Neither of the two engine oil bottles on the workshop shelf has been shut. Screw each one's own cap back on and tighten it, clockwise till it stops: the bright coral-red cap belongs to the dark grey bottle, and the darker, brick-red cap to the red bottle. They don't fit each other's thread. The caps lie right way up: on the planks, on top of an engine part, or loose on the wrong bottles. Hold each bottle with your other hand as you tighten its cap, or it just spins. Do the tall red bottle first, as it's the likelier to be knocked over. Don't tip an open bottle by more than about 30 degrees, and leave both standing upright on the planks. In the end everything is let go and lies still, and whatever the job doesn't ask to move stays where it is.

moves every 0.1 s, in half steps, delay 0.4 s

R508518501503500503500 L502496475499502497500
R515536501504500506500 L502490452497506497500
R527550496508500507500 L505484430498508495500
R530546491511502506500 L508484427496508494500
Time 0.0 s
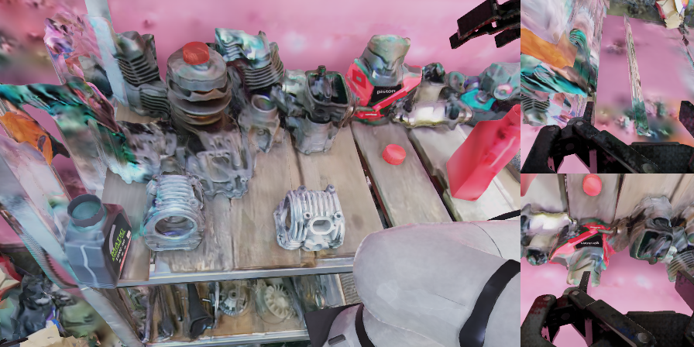C551 R598578391487587547403498476087e582525242 L384579342491589545403502476088e429536198

R532538488511502506500 L511488438495508496500
R534532480509502505500 L516486442495506496500
R542530476509502503500 L521484439495504496500
R548530472511502504500 L523482432495504496500
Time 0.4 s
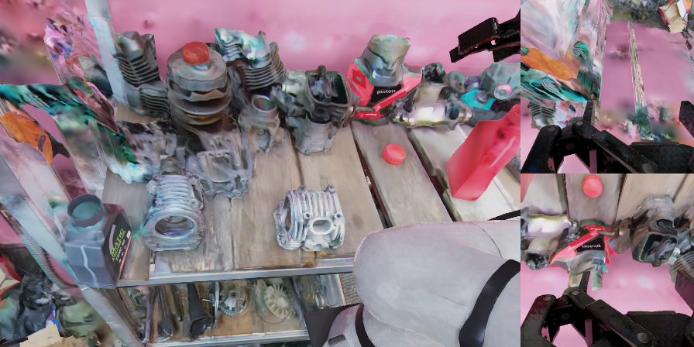C551 R602585391483585550403495477087e583526242 L385577332495590544402504480088e430544193

R530522481509502503500 L516488455
R530518481508502503500 L523490459496502499500
R539520478508504501500 L535488455494502498500
R552528467512504502500 L544480439494502498500
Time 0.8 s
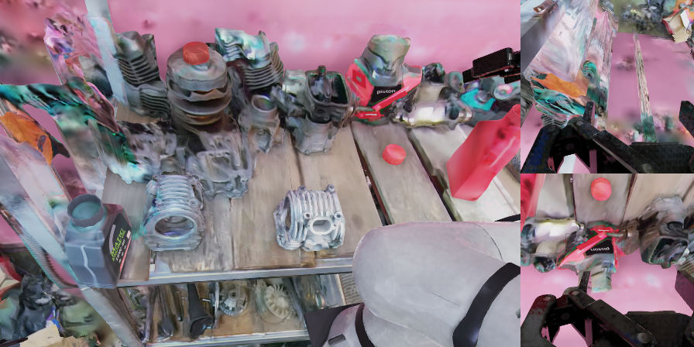C551 R610592386481581556403492479087e583530238 L389574319499591541402507484088e432554187

R531518477508502501500 L529486459
R529522484506502500500 L535492472496498501500e534522501
R537530485509504499500 L548492470494496500500e539522505
R550540477511506499500 L562486456493494502500
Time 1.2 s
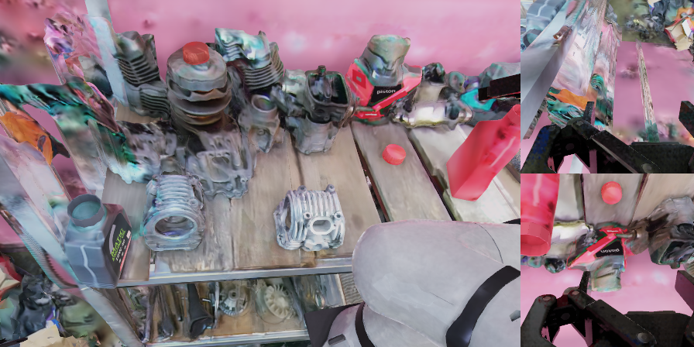C551 R619597381481576562402492481087e582534234 L394571309501592538401507485088e435562184

R529526483506504500500 L538490469
R527526490506502500500 L544498483497496501500
R534536493509504499500 L557500488496492501500
R546550488511506499500 L574498481494490504500
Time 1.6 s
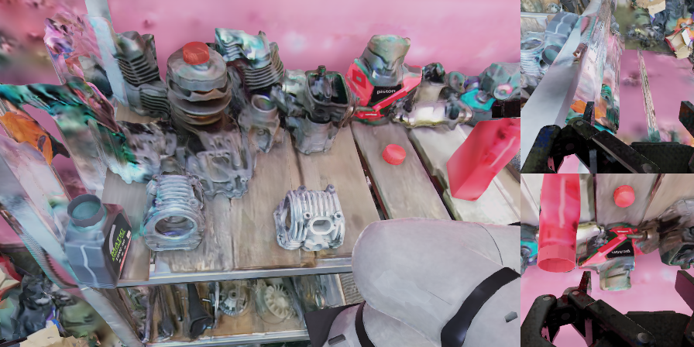C551 R627602377483572567402492483087e582537231 L403568302501594535402507484088e439568184

R527532495506502500500 L548496485497494503500
R526534498507502498500 L545504499497492501500
R535542502510506497500 L558510505497490501500
R540556499513508498500 L576512505496488505500
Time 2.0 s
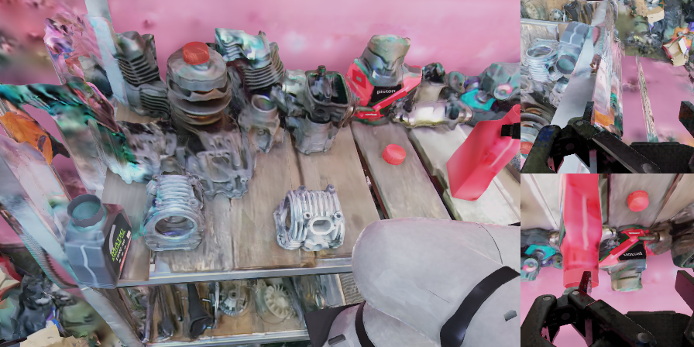C551 R634609374485568572401493486087e584539230 L414568297498595532402505479088e443573184

R524536504509504499500e537524496 L550506502499492504500e495508496
R521534507510504495500 L544508509499492502500e485496495
R523542512515508494500 L553516518497490501500
R523556514519510494500 L566520525497488503500
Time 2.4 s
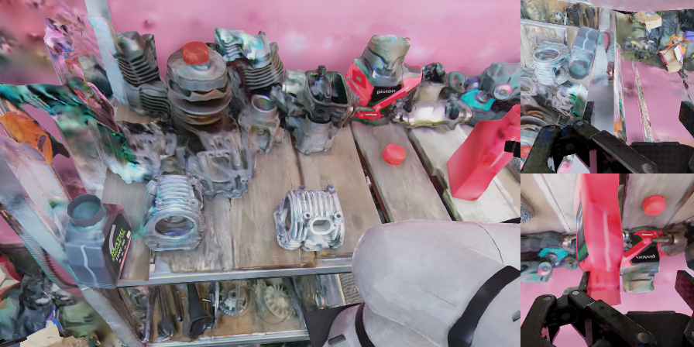C551 R640616373488565575401494489087e588540230 L423568296495595530404503474088e446576184

R514538515515506494500 L543514521499490504500e492480499
R506512506505502498500 L531510519499492502500e478476497
L532512517500494500500
R501498496 L530514517
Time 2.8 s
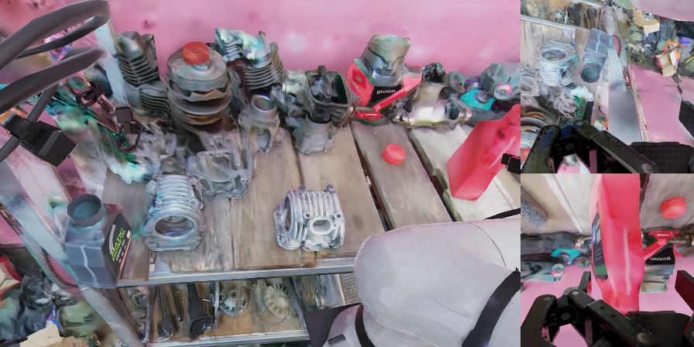C551 R646627374494557582400498494087e598546230 L436571299490595528406500466088e445576184

L522512516499494502500e483478500
L516510514499494502500e477472499
L517506512
L513504506500498500500
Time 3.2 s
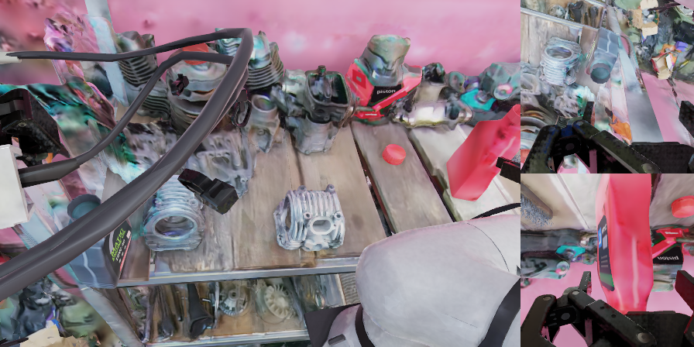C551 R647630375496553584400500496087e603550230 L444573302487595527408499461088e443572184

L508506507e479480499
L511506510499496502500e477474500
L514506509
L509502505
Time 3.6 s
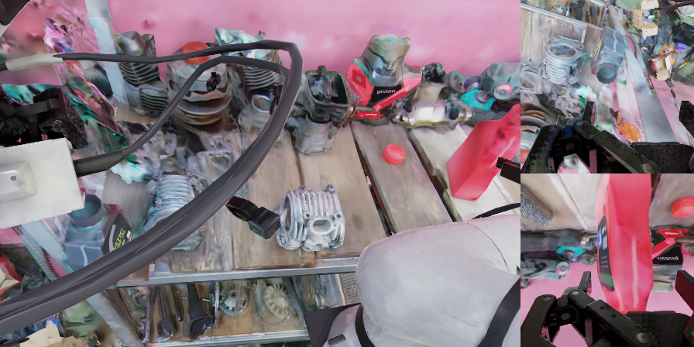C551 R647630375496554584400500496087e603550230 L447575305486595527409498458088e440568184

L501500503
Le492494499
Le487494500
hold
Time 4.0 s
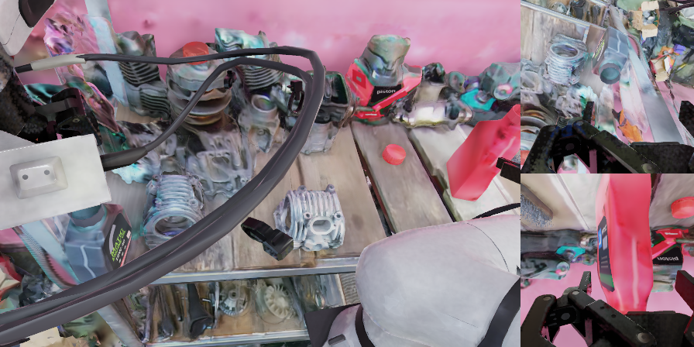C551 R647630375496554584400500496087e603550230 L449576306485595526410498457088e437565184

hold
hold
hold
hold
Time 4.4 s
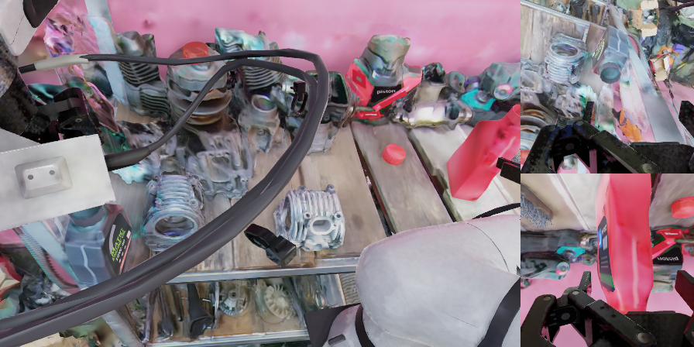C551 R647630375496554584400500496087e603550230 L450576306485595526410497457088e436564184

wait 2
R497508516 L513512500504494499500
R494516530 L525524502511488499500
R495524545 L540542512515484499500
R500526549 L546548520517480500500e486524491
R502520530 L534534518511486499500e472492497
R500516523 L534530524507488498500
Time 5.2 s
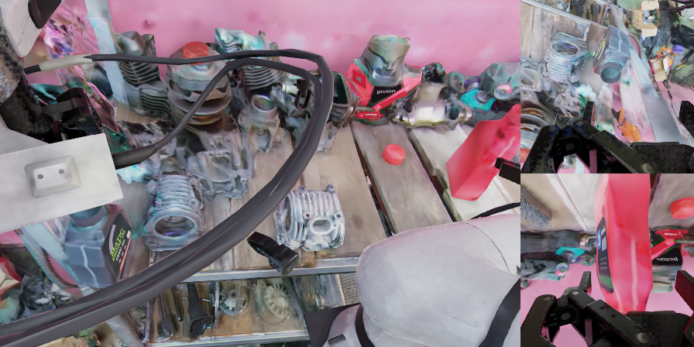C551 R647630375496554584400500496087e603550230 L450577307484595527411498455088e436564184

R500514519 L533534534508484496500
R499518527 L537542551510480501500e537478515
R501516528 L535536557508480501500e547466523
R502512520 L536530555505484498500
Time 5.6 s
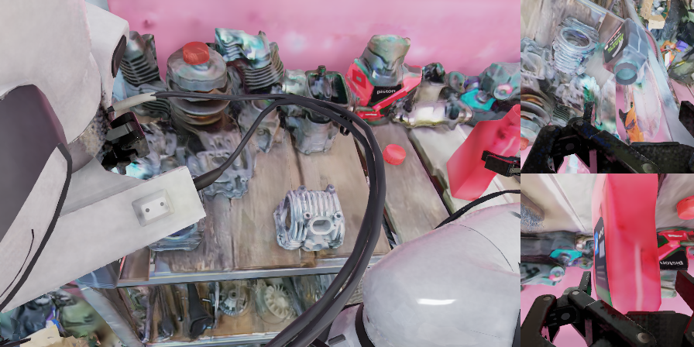C551 R646635384496554584400500495087e616550239 L459585310480592535418503443088e436568183

R502510513 L531530557505484498500
R500506506500502500460 L525528562504482499500
R501502504500500500460 L525524563501484498500
R499500502500500500460 L524522565499484497500
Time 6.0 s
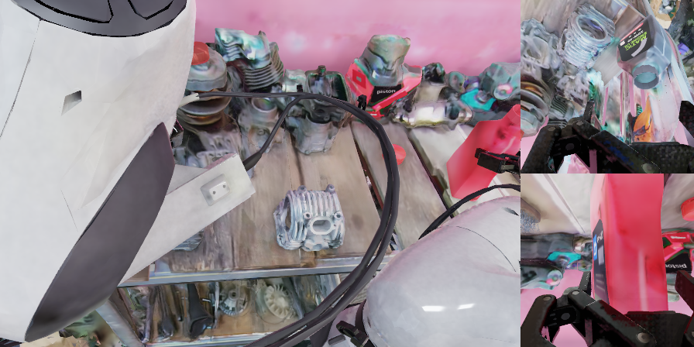C551 R645638389496554584400500496087e622551244 L466593320476590537426508433088e441563186

R500500500500500500460 L523520567499484497500
R499500502500500500460 L521518569499486497500
R499500502500500500460 L518516570499486497500
R499500502500500500460 L509510541499492497500
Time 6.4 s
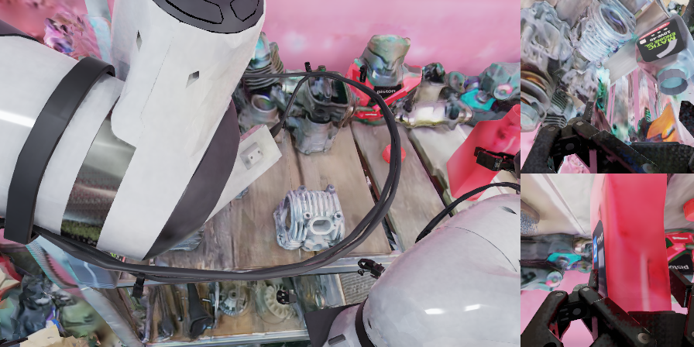C551 R646639390496554584400500496069e623551246 L471598332472589536435510425088e454556194

L512508540499492497500
L513508549498490495500
L513514574496486494500
L509510584494486494500
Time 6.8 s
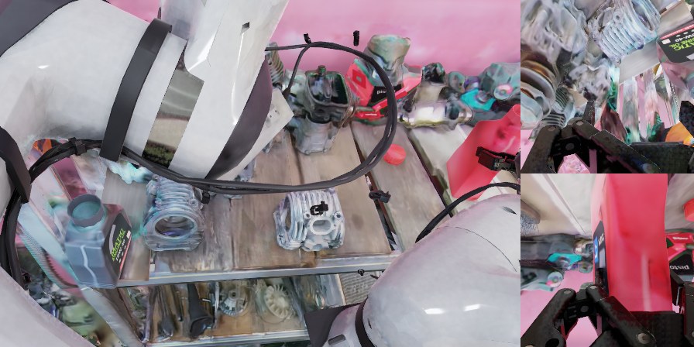C551 R646639390496554584400499496063e623551246 L474602346470590532443511418088e467549207

L511508573494488494500
L513508566494488494500
L505506540495492496500
L504504544495494496500
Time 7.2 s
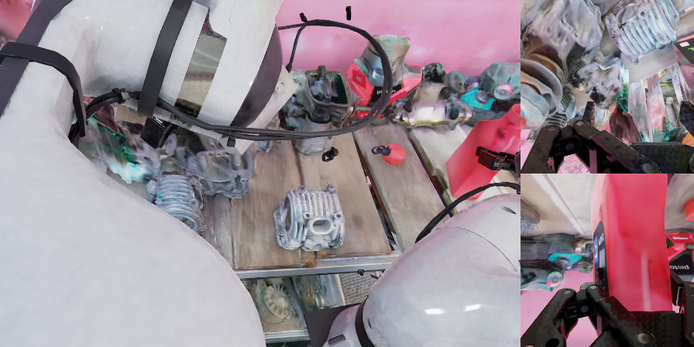C551 R646639390496554584400500496063e623551246 L476604357471591528451511414088e474544220

L506504551494492494500
L504506573492488491500
L499502582491488489500
L504502573491490489500e498480597
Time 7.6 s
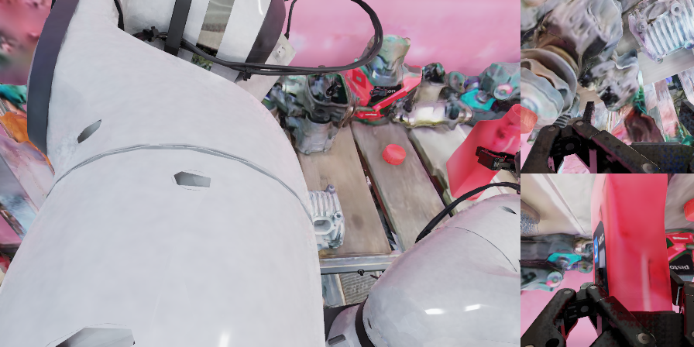C551 R646639390496554584400500496063e623551246 L477605369473593523457510410088e479539236

L507504566491490490500
R500498500 L501502570491490490500
R500494500 L498500573491490489500
R500492500 L501502572491490489500
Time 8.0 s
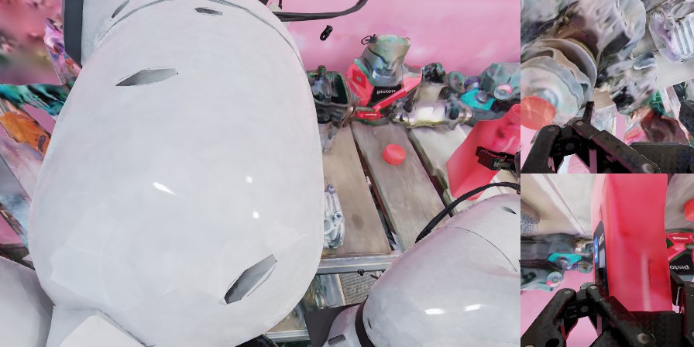C551 R646639390496554584400500496063e623551246 L478606383478596517465508407088e480536253

R500492500 L501502540494494494500
R501488498 L500502542494494494500
R501482498 L501500551493492489500
R501478498 L493502570492492487500
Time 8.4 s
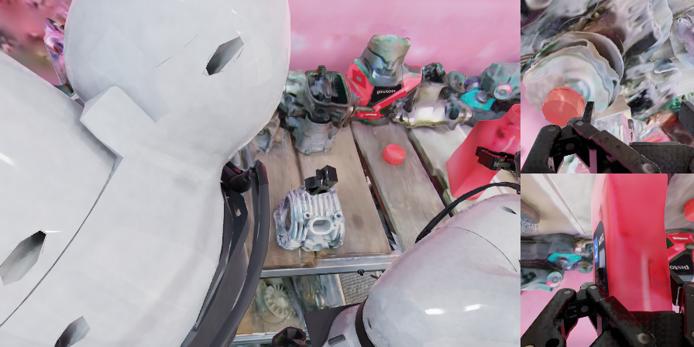C551 R646639390496554584400500496063e623551246 L478606398485598510473506404088e479534271

R503482499 L492502548492496491500
R502486501 L502502530496498494500
R502486501 L505502527498496495500
R502484501 L492502535496496494500
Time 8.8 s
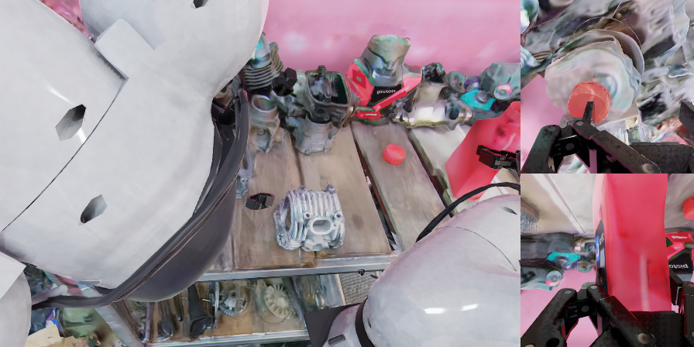C551 R645638390496554584400499496062e623550246 L478606408491599506478504402088e476536283

R503486499 L490502530496498494500
R503488499 L499502521497498497500
R502488501 L501504515
R502488501 L497506514497498497500
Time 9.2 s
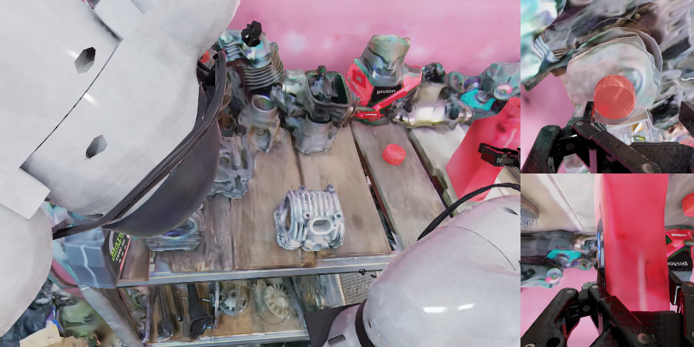C551 R645636390496554584400499496060e621549246 L477605416496600503481502402088e473538293

R502488501 L497504516
R503490499 L495502515497498497500
R503488499 L499504515
R503490499 L497506508
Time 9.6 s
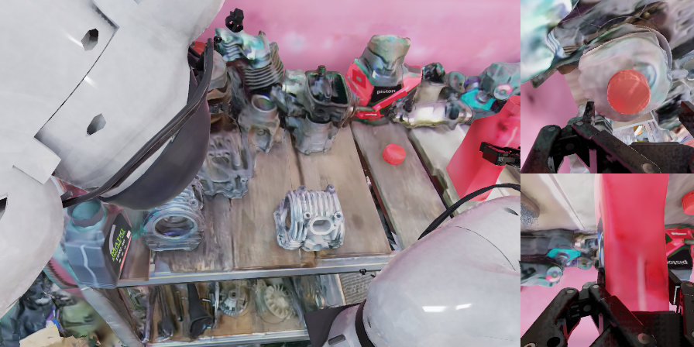C551 R645635390496554584400499496060e621549246 L477605420497600502483501402088e471539299

R500490500 L497506503
R500492500
R502492501
R504492499
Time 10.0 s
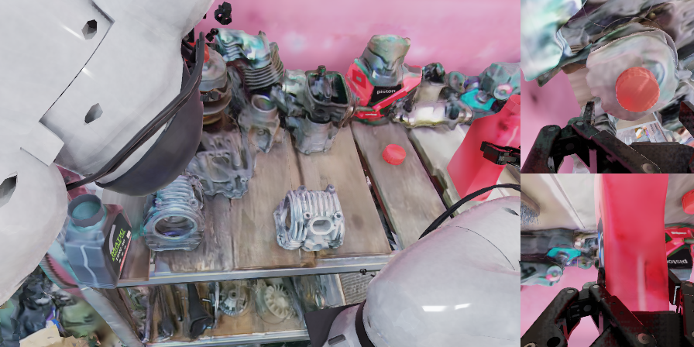C551 R645635390496554584400499496059e620548245 L476605423499600501484501401088e469541303

R504492499
R502494501
R499496502
hold
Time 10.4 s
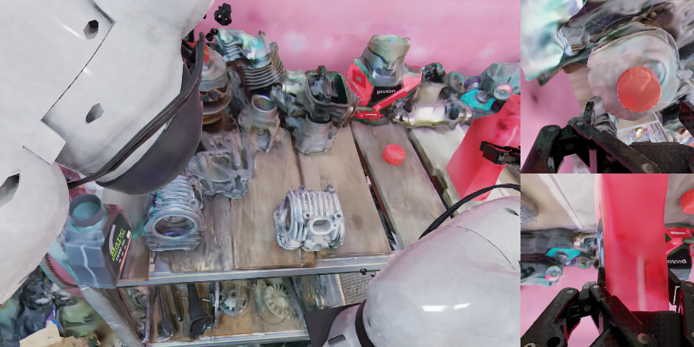C551 R645635390496554584400499496059e620548245 L476605423499600501484501401088e469541303

hold
hold
R491498497500494500490
R480498495500488500490
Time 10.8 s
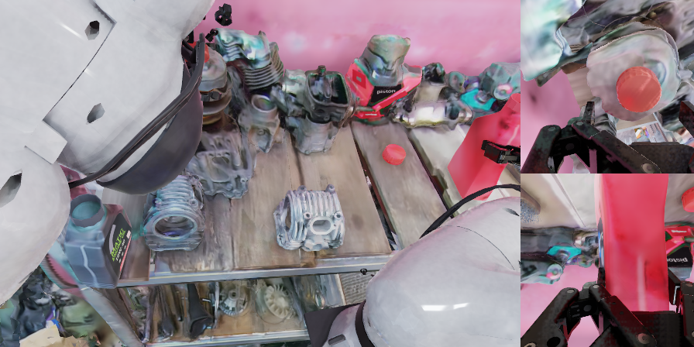C551 R645634390496554584400499496059e620548245 L476605423500600500484500401088e469541303

R464496488502480501490
R457496485502474501490
R440494484502468501490
R436494484500466500490
R429496486500466500490 L502508494500506500500
R428498488500466500490 L505518487500512500500
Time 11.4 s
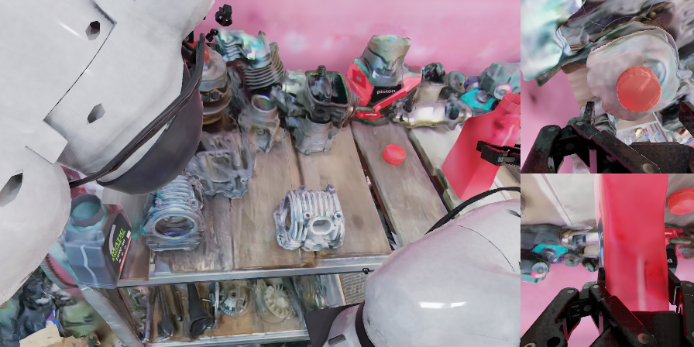C551 R640633389487554583401500485059e618551241 L476605423500600500484500401088e469541303

R456498491499480502490 L504518489501510498500
R456496493499480502490 L501528492501508498500
R441498492500472500490 L498538493501508498500
R445498494499476502490 L501536496
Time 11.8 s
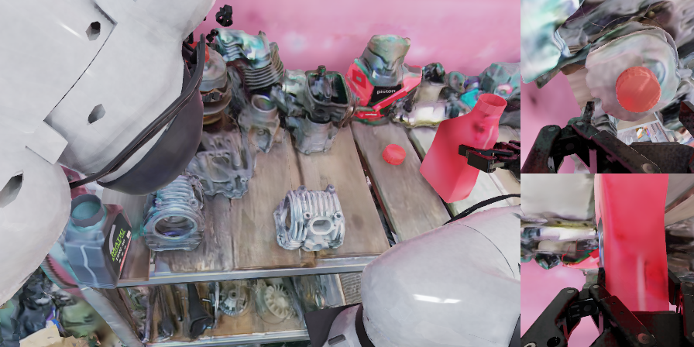C551 R626633386467554578408500461059e614555235 L476606423499600500481500402088e469541303

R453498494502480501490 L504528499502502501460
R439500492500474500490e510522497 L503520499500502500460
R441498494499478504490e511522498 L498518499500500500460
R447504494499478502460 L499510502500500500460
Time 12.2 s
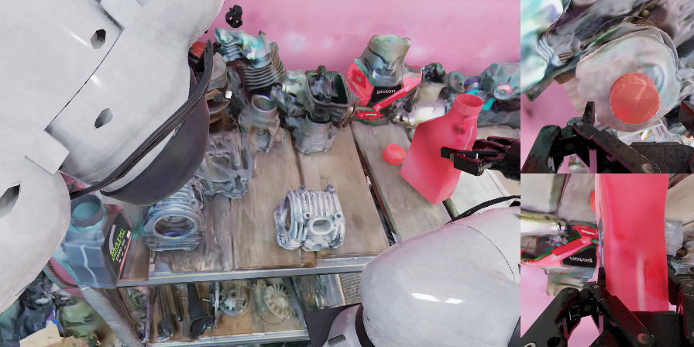C551 R615632385454554571416500446059e614558233 L476613421500600500475500403088e471541301

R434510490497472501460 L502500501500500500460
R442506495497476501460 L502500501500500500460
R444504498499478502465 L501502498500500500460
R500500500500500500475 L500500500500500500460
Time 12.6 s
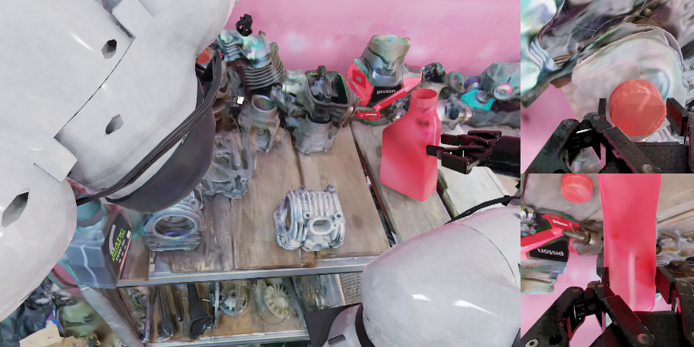C551 R604631384444553563425501433048e616562233 L476617421500600500474500403060e472542301

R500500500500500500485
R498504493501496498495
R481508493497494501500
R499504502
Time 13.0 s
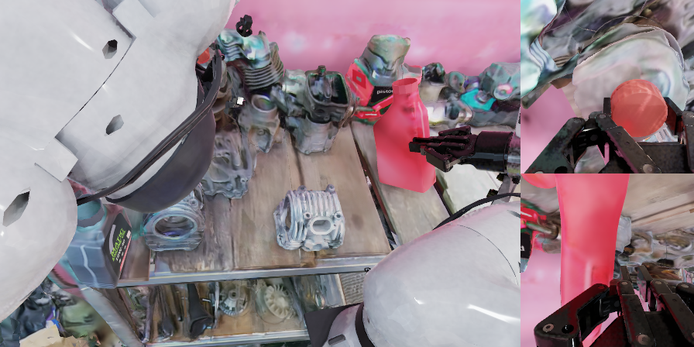C551 R594631384435554554436500423010e619562235 L477617421500600500474500403056e472542301

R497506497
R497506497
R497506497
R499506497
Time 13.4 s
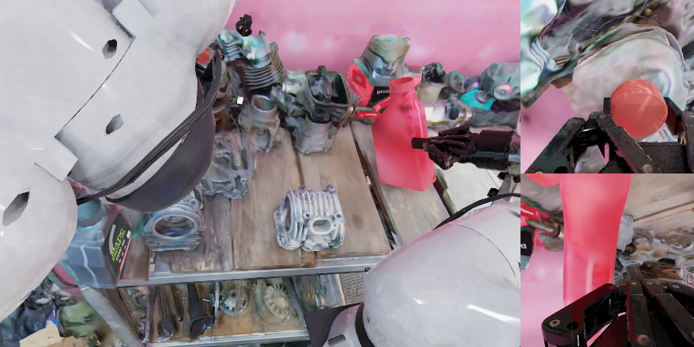C551 R594631384436554555436502423000e619562235 L477617421500600500474500403056e472542301

R499504497
hold
hold
hold
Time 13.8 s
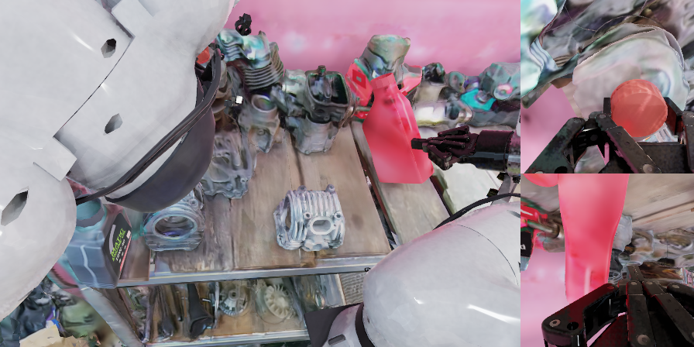C551 R594631383435554554436501423000e619562235 L477617421500600500474500403056e472542301

hold
hold
hold
R509496510493498502540
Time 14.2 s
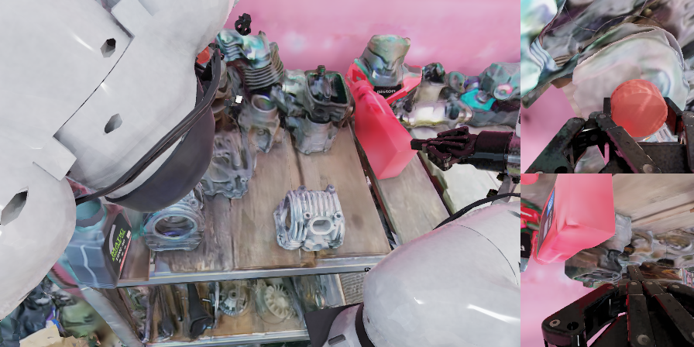C551 R594631383435554554436501423000e619562235 L477617421500600500474500403056e472542301

R519492519485498501540
R531482534477498500540
R533480539472498501540
R539478541468498502540
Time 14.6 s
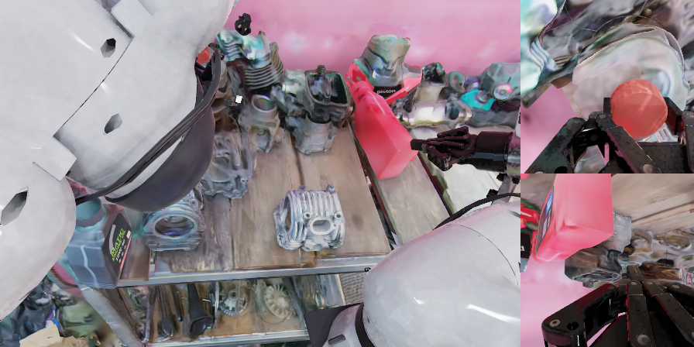C551 R594631383435554554436500423002e620561237 L477617421500600500474500403056e472542301

R543478540464498500540
R541476540463498496540
R539478539463500496537
R536480536464502494527
